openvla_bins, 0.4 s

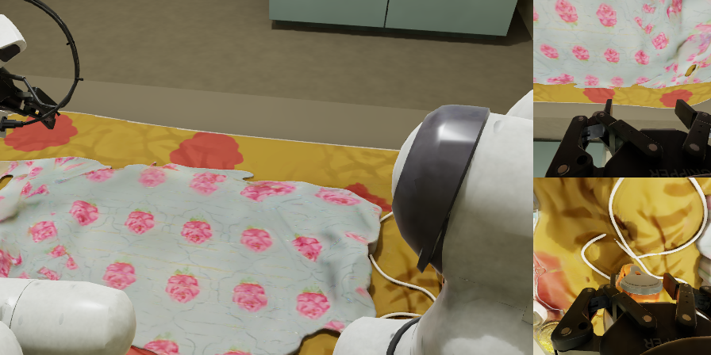R 370 195 956, 10 71 70, -95 -15 29, 70. L -416 -94 902, 9 38 92, -99 -8 12, 88. Camera 916, 0 -76 -65

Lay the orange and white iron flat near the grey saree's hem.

129 128 128 128 128 128 201 128 128 128 128 128 128 255
